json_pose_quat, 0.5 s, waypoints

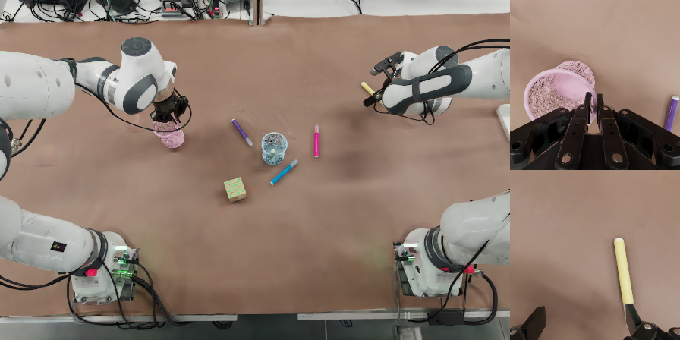R 547 -422 64, 26 16 -95, 55 -84 1, 84. L 431 298 122, -1 -3 -100, 55 -84 2, 7. Camera -95 25 1038, 35 0 -94, -1 -100 -1
{"right": {"position": [0.547, -0.422, 0.064], "rotation": [0.041, -0.946, -0.284, -0.152], "gripper": 0.084}, "left": {"position": [0.431, 0.298, 0.122], "rotation": [0.015, 0.958, 0.286, -0.008], "gripper": 0.007}}

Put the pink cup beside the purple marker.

{"right": {"position": [0.569, -0.475, 0.022], "rotation": [0.081, -0.920, -0.300, -0.239], "gripper": 0.085}, "left": {"position": [0.421, 0.213, 0.123], "rotation": [-0.003, 0.960, 0.280, -0.003], "gripper": 0.000}}
